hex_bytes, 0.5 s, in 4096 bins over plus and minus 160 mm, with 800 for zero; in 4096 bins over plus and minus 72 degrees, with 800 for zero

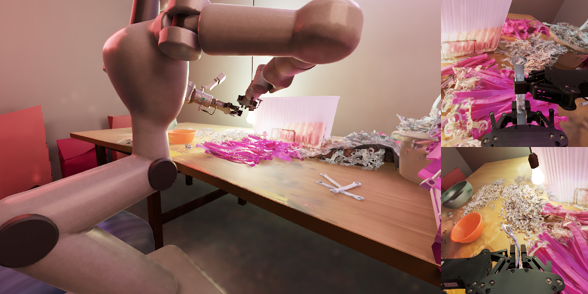R 110 19 1025, -13 35 93, 93 36 -1, 9. L 85 50 1014, 93 36 -1, 13 -36 -92, 13. Camera 244, 0 20 98, 100 0 0

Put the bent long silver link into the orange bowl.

7A88CA44383C78B749B10800800800800800800FFF
